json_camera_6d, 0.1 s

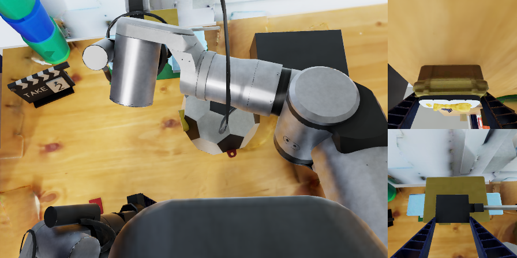R -97 -196 772, -6 -40 91, 99 -11 2, 59. L -79 231 829, 49 12 86, -20 -95 25, 90. Camera 888, 0 -26 -97
{"right": {"position": [-0.097, -0.196, 0.772], "rotation": [-0.090, -0.911, -0.403, 0.994, -0.108, 0.023], "gripper": 0.059}, "left": {"position": [-0.079, 0.231, 0.829], "rotation": [-0.847, 0.299, 0.439, -0.205, -0.947, 0.248], "gripper": 0.090}}

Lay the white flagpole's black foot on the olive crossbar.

{"right": {"position": [-0.097, -0.196, 0.772], "rotation": [-0.089, -0.911, -0.402, 0.994, -0.107, 0.023], "gripper": 0.024}, "left": {"position": [-0.079, 0.231, 0.829], "rotation": [-0.848, 0.297, 0.439, -0.204, -0.947, 0.248], "gripper": 0.049}}
